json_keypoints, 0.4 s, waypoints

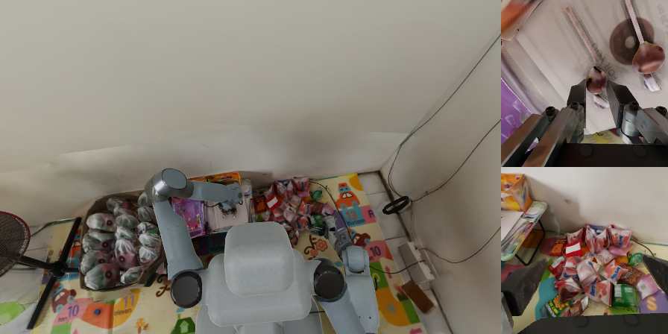R 303 -311 386, 78 26 -57, 32 -95 0, 101. L 414 137 231, 7 21 -98, -46 -86 -22, 21. Camera -86 18 1635, 48 -3 -88, -8 -100 -1
{"right": {"points": [209.1, -342.7, 453.8, 283.2, -253.8, 385.4, 322.0, -368.9, 385.7]}, "left": {"points": [405.7, 111.8, 348.1, 404.5, 119.0, 226.6, 423.3, 154.5, 235.5]}}

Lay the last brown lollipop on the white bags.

{"left": {"points": [406.5, 110.8, 346.9, 401.8, 111.5, 223.7, 427.4, 159.9, 235.8]}}
